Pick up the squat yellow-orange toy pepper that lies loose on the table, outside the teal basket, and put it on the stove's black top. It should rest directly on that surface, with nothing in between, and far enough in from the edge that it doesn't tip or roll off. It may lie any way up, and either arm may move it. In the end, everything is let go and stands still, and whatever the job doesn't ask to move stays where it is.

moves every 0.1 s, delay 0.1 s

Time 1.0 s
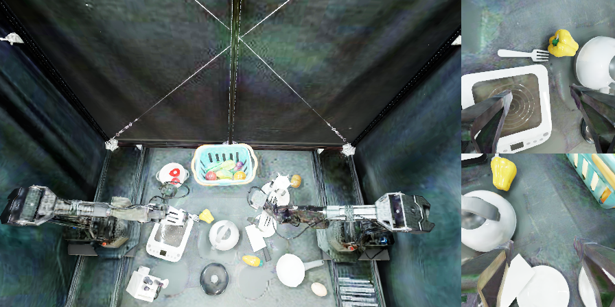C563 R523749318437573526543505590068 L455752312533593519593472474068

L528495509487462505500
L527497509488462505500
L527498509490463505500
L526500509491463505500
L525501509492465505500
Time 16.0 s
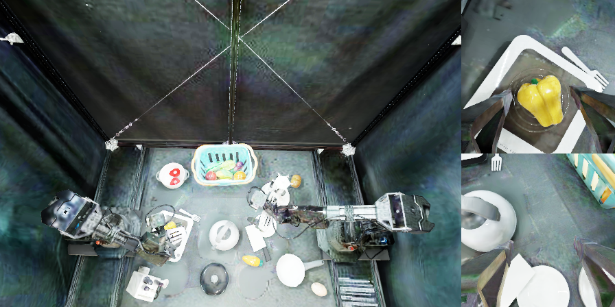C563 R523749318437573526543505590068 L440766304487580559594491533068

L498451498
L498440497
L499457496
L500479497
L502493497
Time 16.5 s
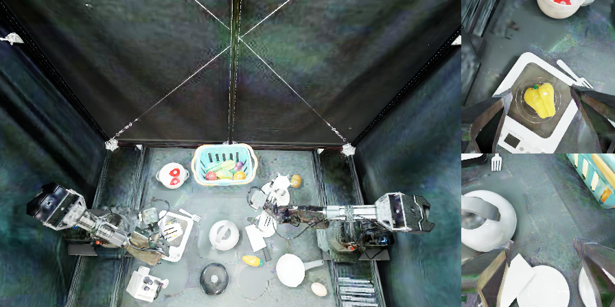C563 R523749318437573526543505590068 L438749304486579559594492534068

L503496497
L503497497
L503497497
L502498498
L501499499
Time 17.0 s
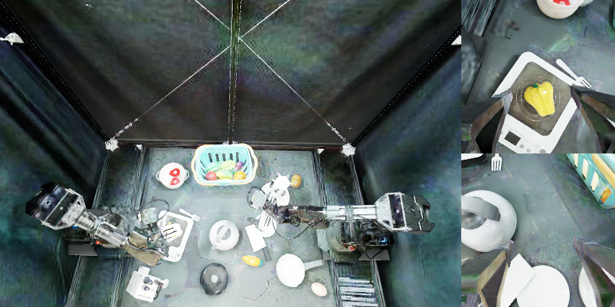C563 R523749318437573526543505590068 L439748304487580559594491533068

hold
hold
hold
hold
hold
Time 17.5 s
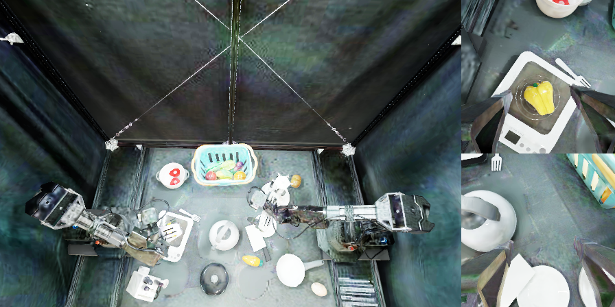C563 R523749318437573526543505590068 L439747304487580559594491533068

hold
hold
hold
hold
hold
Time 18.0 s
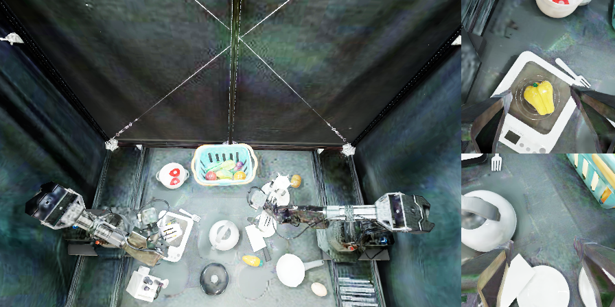C563 R523749318437573526543505590068 L439747304487580559594491533068

hold
hold
hold
hold
hold
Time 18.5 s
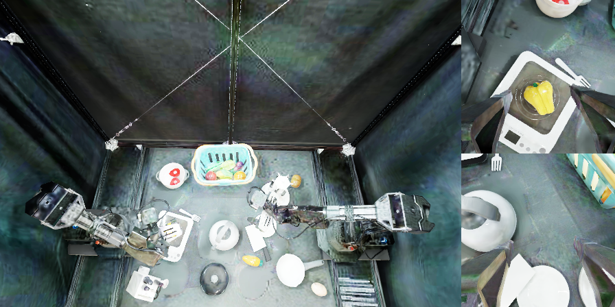C563 R523749318437573526543505590068 L439747304487580559594491533068

done
